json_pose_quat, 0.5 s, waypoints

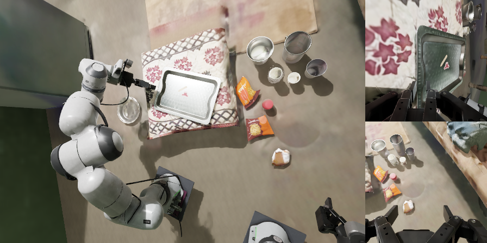R 349 -333 334, 46 -1 -89, 2 -100 2, 88. L 502 506 46, 1 -73 -68, 4 -68 73, 23. Camera 491 -58 961, -11 35 -93, 29 -88 -36
{"right": {"position": [0.349, -0.333, 0.334], "rotation": [0.008, 0.972, 0.011, 0.235], "gripper": 0.088}, "left": {"position": [0.502, 0.506, 0.046], "rotation": [0.399, 0.917, 0.021, -0.002], "gripper": 0.023}}

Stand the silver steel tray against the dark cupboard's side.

{"left": {"position": [0.505, 0.505, 0.045], "rotation": [0.405, 0.914, 0.017, 0.008], "gripper": 0.024}}
